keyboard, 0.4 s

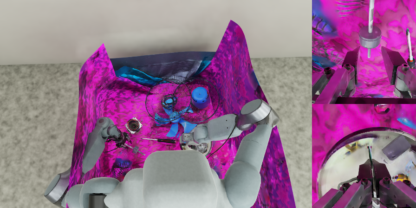R 197 1548 246, -14 99 -1, -4 0 100, 3. L -157 1486 225, 33 93 -18, 47 0 88, 29. Camera 1583, 0 95 31, 100 0 0

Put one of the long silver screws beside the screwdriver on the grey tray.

R> d3 f12 e1 x3
